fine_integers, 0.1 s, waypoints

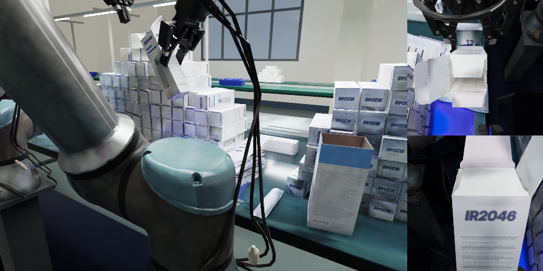R 280 -44 340, 0 50 -87, 100 -1 0, 48. L 260 93 449, -1 -35 -94, -100 0 0, 6. Camera -245 -486 347, 80 53 -29, 55 -84 0
28010,-4441,34000,-19321,-19200,-5122,4785,26048,9336,44943,20237,-20317,3566,557

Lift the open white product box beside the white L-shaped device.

27957,-4465,33975,-19335,-19211,-5253,4713,27563,8691,51802,19608,-20022,3258,607
